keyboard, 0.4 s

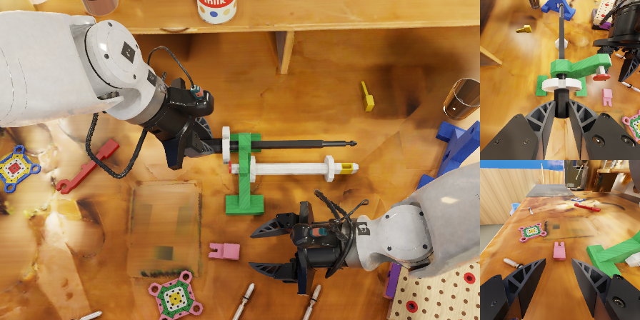R 37 746 171, -85 52 7, 8 0 100, 45. L -52 653 327, 49 87 2, 3 1 -100, 24. Camera 784, 0 91 42, 100 0 0

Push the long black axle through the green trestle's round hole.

L> d8 x24
